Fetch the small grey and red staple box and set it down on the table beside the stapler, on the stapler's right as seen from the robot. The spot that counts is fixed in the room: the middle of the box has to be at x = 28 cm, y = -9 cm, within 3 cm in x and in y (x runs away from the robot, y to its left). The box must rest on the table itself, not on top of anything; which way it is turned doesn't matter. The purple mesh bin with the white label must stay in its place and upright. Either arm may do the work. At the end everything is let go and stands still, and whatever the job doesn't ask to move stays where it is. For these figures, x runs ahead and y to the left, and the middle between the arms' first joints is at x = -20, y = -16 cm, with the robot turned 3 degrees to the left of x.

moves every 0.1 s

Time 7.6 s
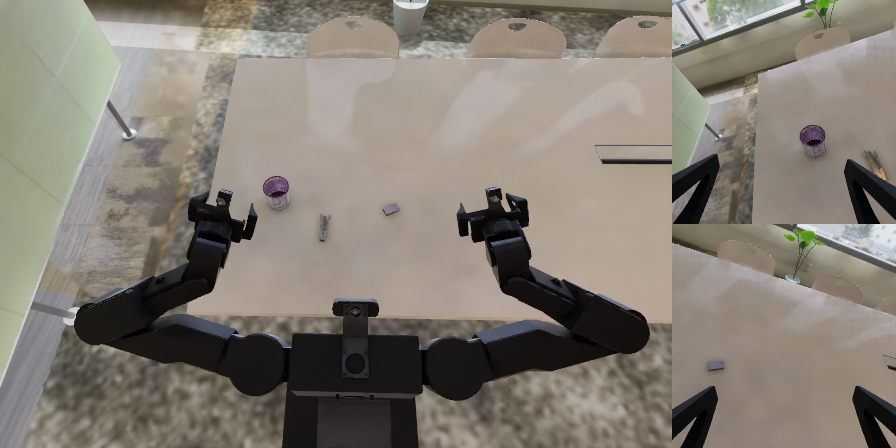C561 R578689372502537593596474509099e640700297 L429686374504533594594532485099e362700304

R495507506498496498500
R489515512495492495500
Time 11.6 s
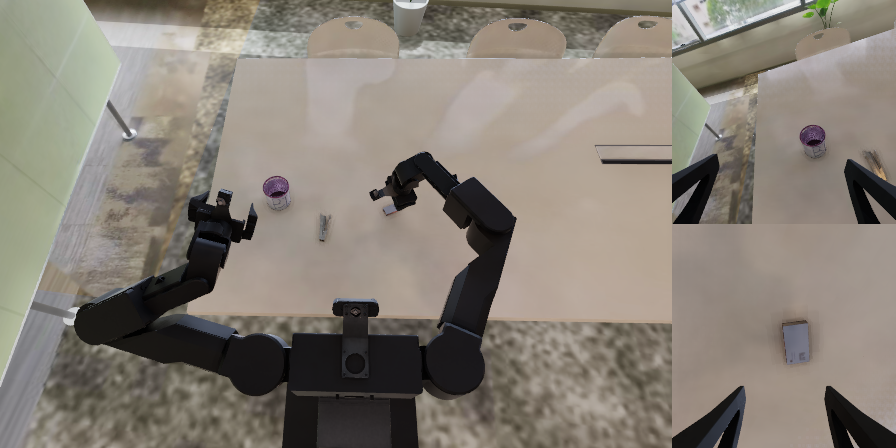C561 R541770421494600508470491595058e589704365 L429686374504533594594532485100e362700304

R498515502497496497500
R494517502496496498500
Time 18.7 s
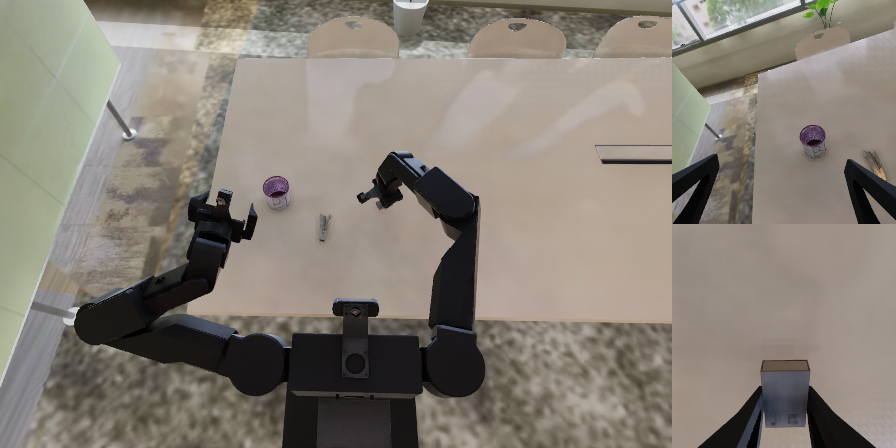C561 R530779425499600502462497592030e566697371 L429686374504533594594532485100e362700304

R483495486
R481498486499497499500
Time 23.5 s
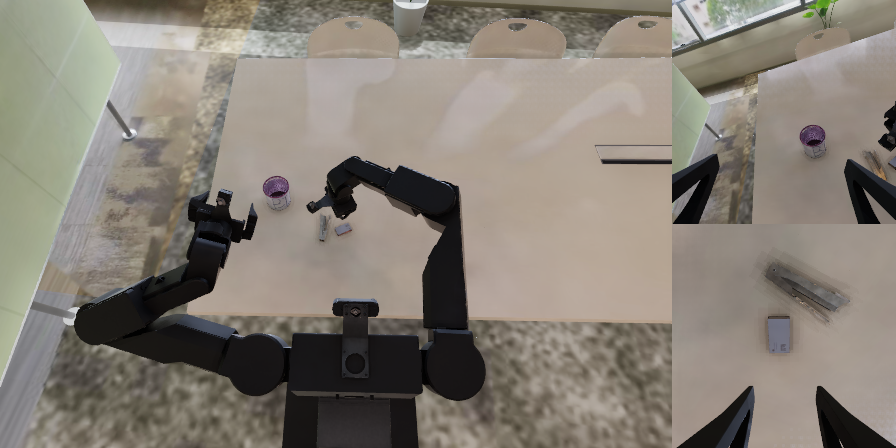C561 R494763407500600501460499592045e552687370 L429686374504533594594532485099e362700304

R506499497
R505496498
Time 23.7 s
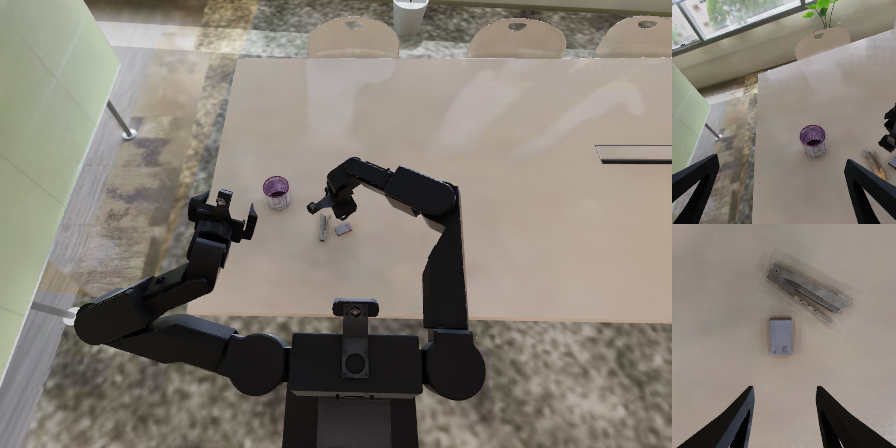C561 R494763406500600501460499591045e552688371 L429686374504533594594532485099e362700304

R506496499
R505496501
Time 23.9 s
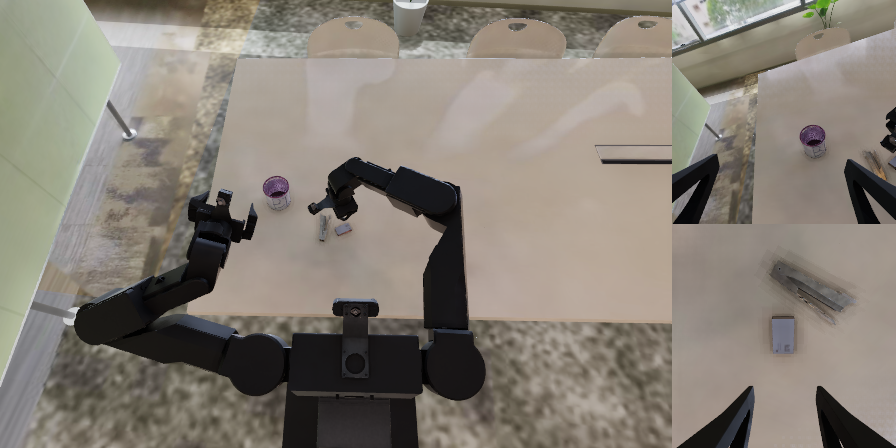C561 R495763406500600501459499591045e553688371 L429686374504533594594532485099e362700304

R503496501
R501496501
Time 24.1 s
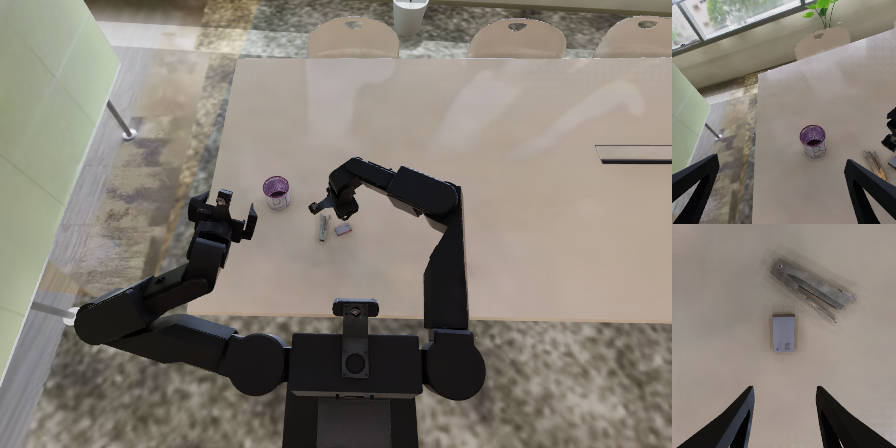C561 R495763406500600501459499591045e553688371 L429686374504533594594532485099e362700304

R501497501
hold
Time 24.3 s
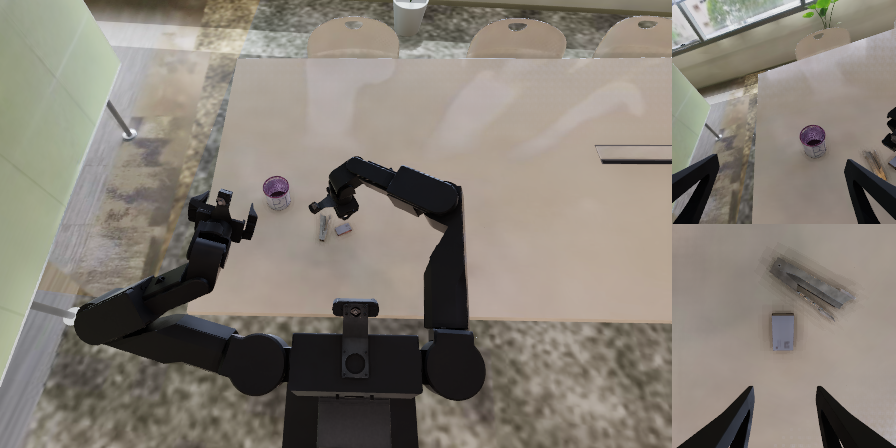C561 R495762406500600501459499591045e553687370 L429686374504533594594532485099e362700304

hold
hold
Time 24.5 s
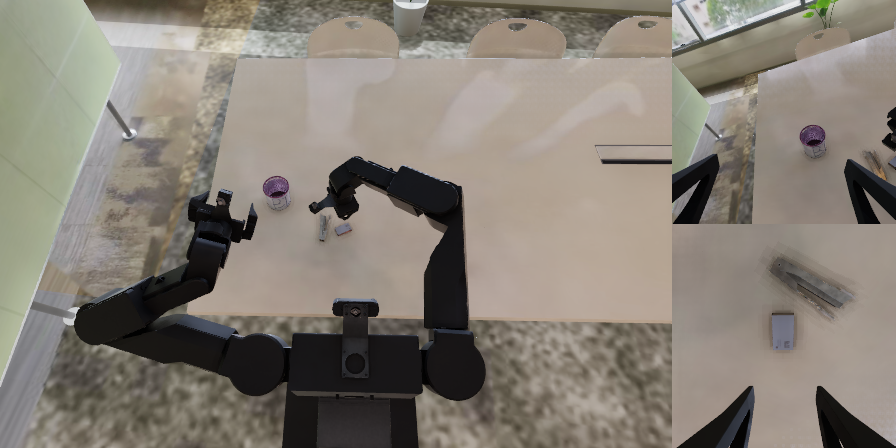C561 R495762406500600501459499591045e553687370 L429686374504533594594532485099e362700304

hold
hold
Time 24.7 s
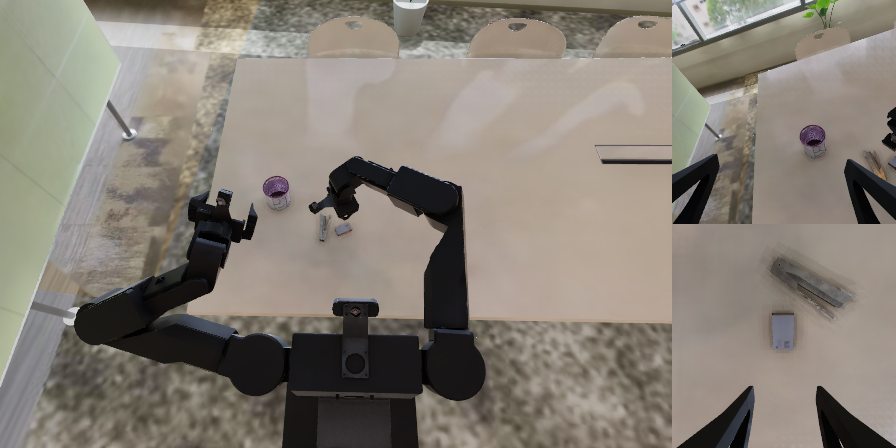C561 R495762406500600501459499591045e553687370 L429686374504533594594532485099e362700304

hold
hold
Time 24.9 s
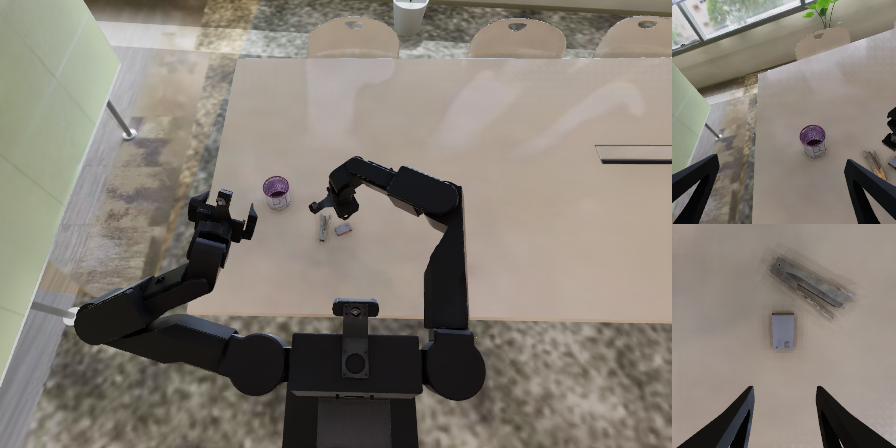C561 R495762406500600501459499591045e553687370 L429686374504533594594532485099e362700304

hold
hold
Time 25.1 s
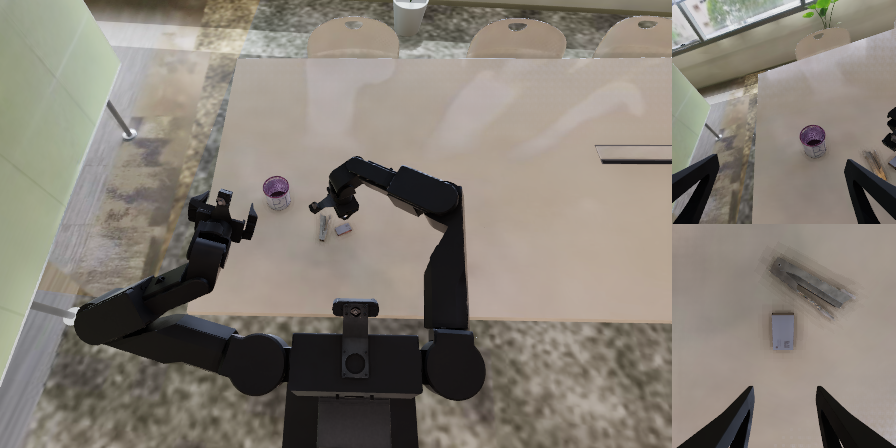C561 R495762407500600501459499591045e553687370 L429686374504533594594532485099e362700304

hold
hold
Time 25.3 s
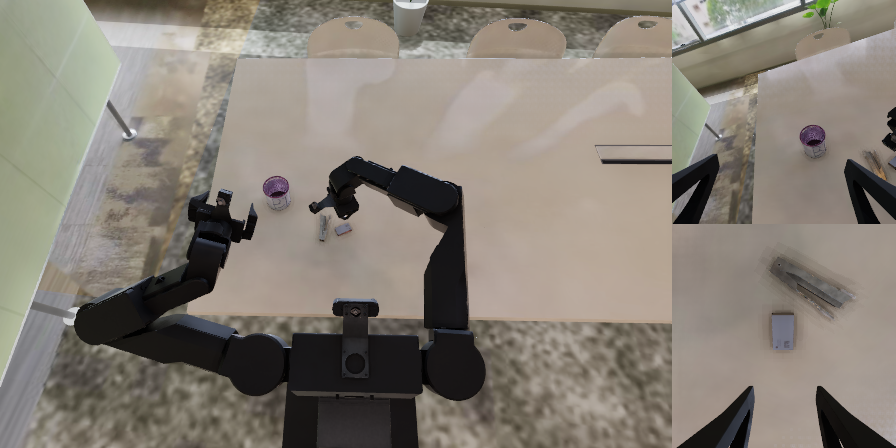C561 R495762407500600501459499591045e553687370 L429686374504533594594532485099e362700304

hold
hold
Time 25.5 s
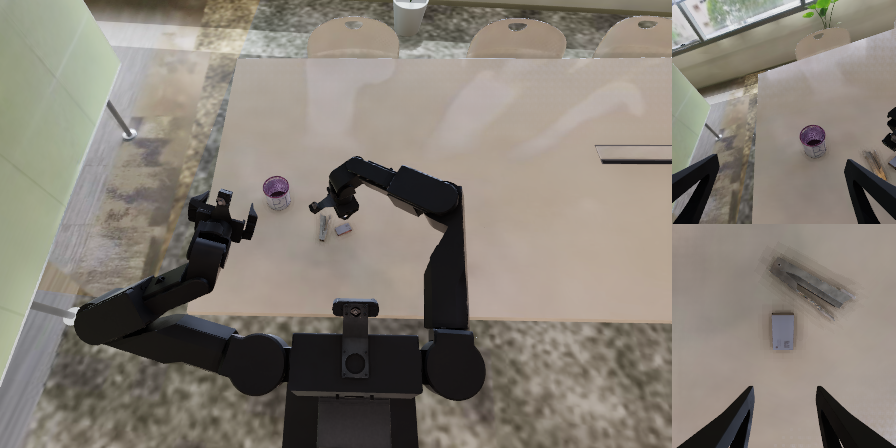C561 R495762407500600501459499591045e553687370 L429686374504533594594532485099e362700304

done
